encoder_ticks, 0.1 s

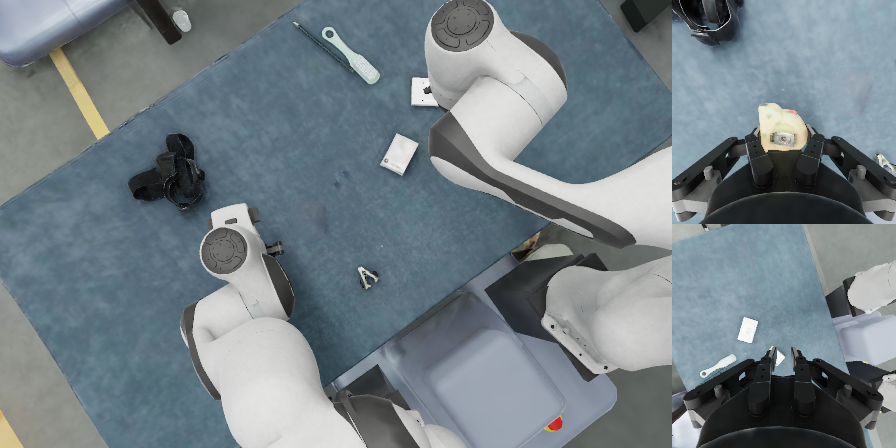R joints -3 -14 14 -134 -4 111 76, 420 -183 286, -14 -15 -98, -94 32 8, 24. L joints 9 12 -7 -148 7 161 -30, 450 256 59, 3 1 -100, -33 -94 -2, 61. Camera 302 137 1212, 10 -5 -99, -57 -82 -1
2019,1891,2212,524,2006,3313,2915,24,2150,2182,1963,364,2126,3879,1702,61

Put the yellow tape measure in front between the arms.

2017,2001,2240,619,1961,3263,3034,24,2100,2090,1955,324,2210,3830,1629,21
